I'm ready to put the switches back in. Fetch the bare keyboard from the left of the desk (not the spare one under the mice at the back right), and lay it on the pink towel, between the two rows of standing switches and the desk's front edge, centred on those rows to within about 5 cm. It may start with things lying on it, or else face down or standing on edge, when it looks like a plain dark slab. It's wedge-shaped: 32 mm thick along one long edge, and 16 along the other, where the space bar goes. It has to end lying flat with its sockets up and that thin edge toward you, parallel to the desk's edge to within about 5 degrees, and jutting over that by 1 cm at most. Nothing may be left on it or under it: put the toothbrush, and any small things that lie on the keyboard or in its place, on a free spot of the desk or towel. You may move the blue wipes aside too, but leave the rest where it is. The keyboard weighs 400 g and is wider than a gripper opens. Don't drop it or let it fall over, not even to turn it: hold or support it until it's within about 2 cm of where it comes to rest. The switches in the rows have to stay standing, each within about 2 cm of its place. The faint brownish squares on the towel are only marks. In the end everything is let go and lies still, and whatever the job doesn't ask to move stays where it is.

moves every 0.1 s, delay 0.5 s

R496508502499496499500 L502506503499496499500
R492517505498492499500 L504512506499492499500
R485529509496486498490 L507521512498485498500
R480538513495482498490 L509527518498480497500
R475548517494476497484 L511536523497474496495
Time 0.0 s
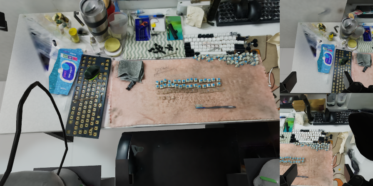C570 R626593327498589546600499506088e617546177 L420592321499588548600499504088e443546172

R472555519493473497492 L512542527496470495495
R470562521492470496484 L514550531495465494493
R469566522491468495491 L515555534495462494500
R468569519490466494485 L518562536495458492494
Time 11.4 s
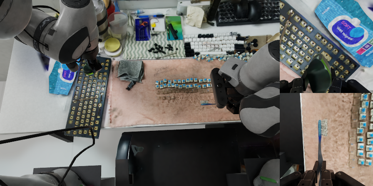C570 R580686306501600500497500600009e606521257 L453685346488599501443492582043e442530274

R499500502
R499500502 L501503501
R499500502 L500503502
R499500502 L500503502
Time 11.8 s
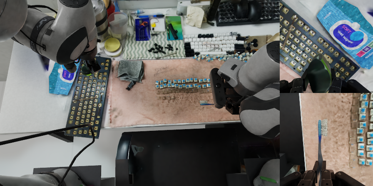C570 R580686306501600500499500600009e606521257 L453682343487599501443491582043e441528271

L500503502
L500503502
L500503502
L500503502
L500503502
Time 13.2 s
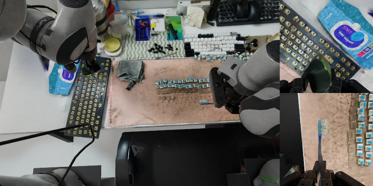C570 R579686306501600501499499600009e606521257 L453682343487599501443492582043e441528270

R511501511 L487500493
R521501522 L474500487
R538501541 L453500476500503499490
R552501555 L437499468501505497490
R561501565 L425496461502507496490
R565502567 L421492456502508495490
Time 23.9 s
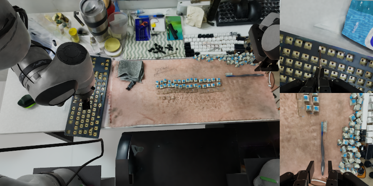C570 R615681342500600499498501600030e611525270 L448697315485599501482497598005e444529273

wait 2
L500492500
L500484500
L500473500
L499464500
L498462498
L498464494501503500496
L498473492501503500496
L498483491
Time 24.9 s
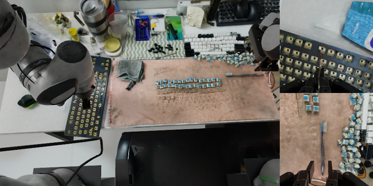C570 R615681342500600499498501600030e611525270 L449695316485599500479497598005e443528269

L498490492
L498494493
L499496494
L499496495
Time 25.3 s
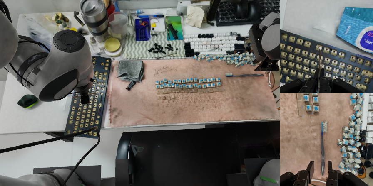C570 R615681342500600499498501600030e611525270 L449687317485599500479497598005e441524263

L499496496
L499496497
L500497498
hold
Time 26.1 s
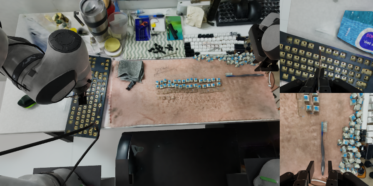C570 R615681342500600499498501600030e611525270 L448685315485599501481496598005e440522258

hold
hold
hold
hold
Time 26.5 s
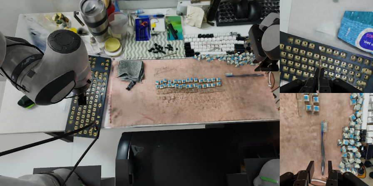C570 R615681342500600499498501600030e610525270 L448684315485599501481496598005e439522257

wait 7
R489500498500501501500 L487501497500500499496
R478500496 L474501493
R463499493500502503508 L453501485500500495496
R451499490500503504508 L438500479500500493496
R440498488500504505512 L428499475502500490496
R433497486500504505506 L424496473503500488496
R429496485500505505511 L434504475504501489496
R427496484500505505506 L443513479505502491496
R426496484500505505513 L462525486505502495496
R426496484500506505508 L475537491504503498496e479523553
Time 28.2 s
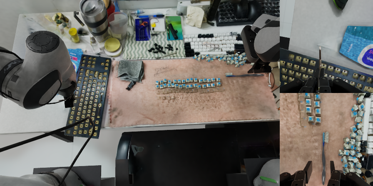C570 R604682341498600499497501600039e608525269 L431686311489599497480501598005e435522257

R426497486500506506512 L485543494502503501496
R425497487500506506505 L492544499500503502496
R425499488499505505508 L494536505
R425501488499505505500 L493528507
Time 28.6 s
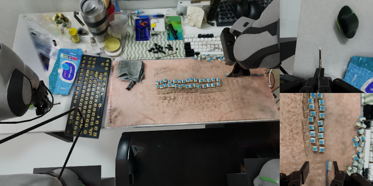C570 R583681337493600500498500600051e604525268 L414688305501600498478502598005e430523258

R424504488499505504507 L492518506
R423506488499505504500 L491510505502500502496
R423507488498505504505 L491504505502500502520
R422508488498506505500 L491501504503501503520
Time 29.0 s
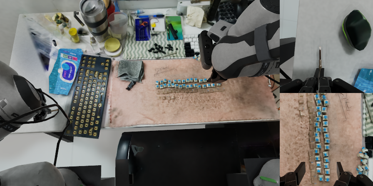C570 R561679333487599501501499600063e599525266 L413698302502600498480502598005e426528270

R422508489498506505500 L492500504503501503519
R422509488498506504500 L492500503502501503509
R421509488498505504500 L494488501
R421509487499505504500 L496476500
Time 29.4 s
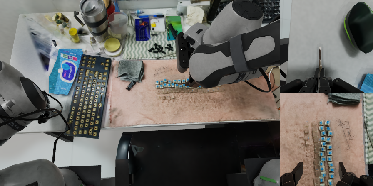C570 R538678329482598502502498600071e593527267 L413703303502600497480503598010e422533276

R421510487499505504500 L502466507501503497500
R421510487499504504500 L512458512501506492500
R423514488499504503500 L522463521502510486493
R424518489499504503500 L526472527502513481493
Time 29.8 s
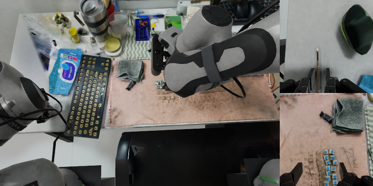C570 R519678327477597502505499600072e587530268 L411703304501600499480501598025e423532275

R432527491499504502500 L529482532503516478490
R439535492499503501500 L530490535502517477495
R453545495 L529496536502515479491
R463551497 L529500535501514480494
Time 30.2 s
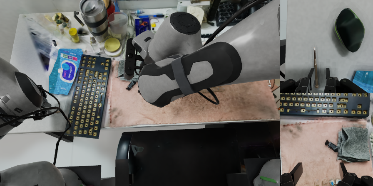C570 R497677323472596503507499600072e578535269 L413696307505600499485502599023e425529271

R474550499 L527506531500509486489
R480546500 L525509527500506490493
R485533500 L519508517499503494495
R488521499 L513505509499502495500
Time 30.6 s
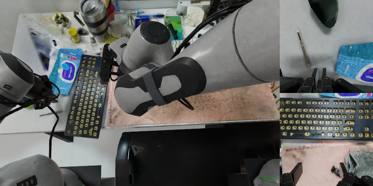C570 R480682320469595503508500600072e569542271 L421691316525597499501501600011e424527267

R490513497 L507501503499501496500
R492509496 L504499501499501497500
R495507496 L504497500
R498506497 L503497500
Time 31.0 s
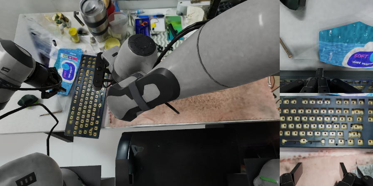C570 R475694321469595503509500600072e563551275 L428694325535594497509500600000e421530272

R501504500 L502497500
R502502502 L501498499
R503501503 L499498499
R502500502 L499499498
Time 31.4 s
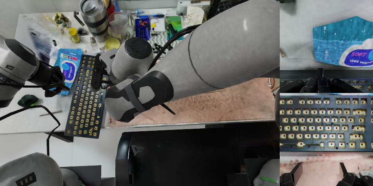C570 R472696320469595503510500599072e561554276 L429694325536593497510500600000e420531273

L498499499
hold
hold
hold
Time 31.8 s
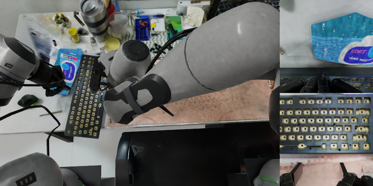C570 R472697320470595503511500599072e560554276 L430694325538592496510500599000e420531273

hold
hold
hold
hold
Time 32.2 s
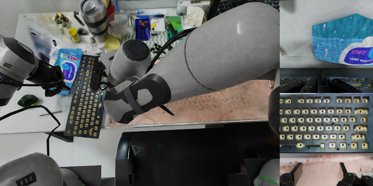C570 R472697320470595503510500599072e560554275 L430694325538592496510500599000e420531273

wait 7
R501503498 L502504497500499501500
R501507498499500501500 L503508495
R500512498 L504513495
R499516498 L504517496
R497514499 L503517499
R494513500 L503519501
R491511502 L503519503
R490510502 L503518504
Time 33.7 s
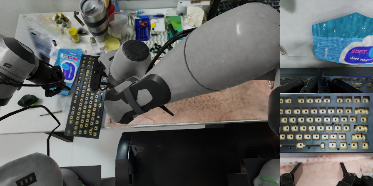C570 R473698320470595503510500599072e560555276 L430694324538592495511501599000e420531274

R489510502 L503517505502498501500
R489511502 L503517506502498501500
R489509502 L503516506502498501500
R489509502 L503516507
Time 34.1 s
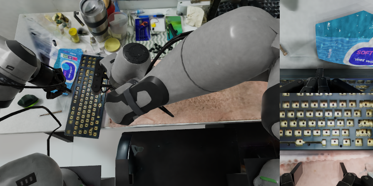C570 R474701319472596502510501599072e559557276 L431696323538592494511502599000e419532275

R490510502 L503516507
R491510501 L503514507
R493510501 L502512507
R494510500 L501511507
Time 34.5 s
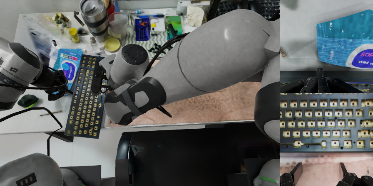C570 R472703320471596502510501599072e558559277 L431699322538593494511502599000e418534277

R495510500 L501510507502498501500
R495510500 L501509507502498501500
R495510500 L501509507502498501500
R495510500 L501508506
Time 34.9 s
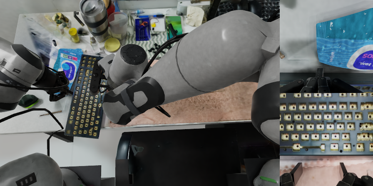C570 R471703320471596502510501599072e557559277 L432700322538592494511502599000e418535278

R496509500 L501507504
R497509500 L500504502
R497509500
R498509500
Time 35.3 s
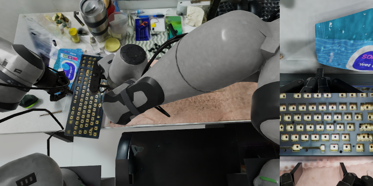C570 R471703320470596502510501599072e557559277 L432701323537593495510501600000e417536279

R499509500
R499509500
R499509499
R501504499499500497500 L499498500
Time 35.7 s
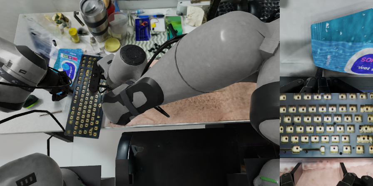C570 R470703320470595503511500599072e557560277 L432703324537593496509500600000e417537280

R502499499499500494500 L500498500
R501499499499500491500 L498497500
R501499499499500489500 L497497499
R499499499499500490500 L496497499
R496499500499500491500 L495497499
R494499502500500494500 L495497499
R493499503500500496500 L496497499
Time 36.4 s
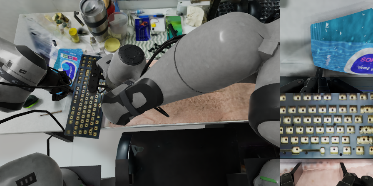C570 R470703320474597502510500599072e556560275 L432702324537593496509500600000e416537280

R493499503 L496497498
R493499503 L497497498
R494498503 L497497498
R494498502 L497497498
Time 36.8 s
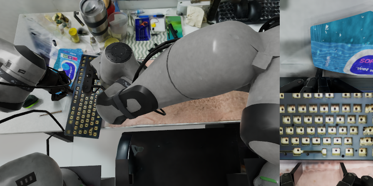C570 R469703320481598501510501600072e554561272 L431702324537593497509500600000e416537280

R495499502 L498497497
R495500502 L498498497
R495501502 L498497497
R495503502 L499497497
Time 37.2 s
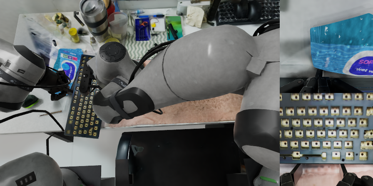C570 R468704320482598501510501600072e553562272 L431702325537593497508500600000e416537280

R495503502 L500497498
R495503502 L501497499
R495502502 L501497500
R496501501 L501497500
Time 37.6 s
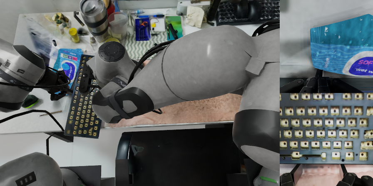C570 R468704320482598501510501600072e552563272 L431702325537593497509500600000e416537280

R496499501 L501498500
R496499501
R496499501
R496499501
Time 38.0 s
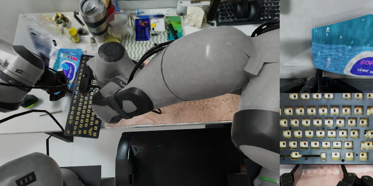C570 R468705320483598501510501600072e552563272 L430702324537593496510500600000e416537280

R496499501
R496499501
R496499501
R496499501
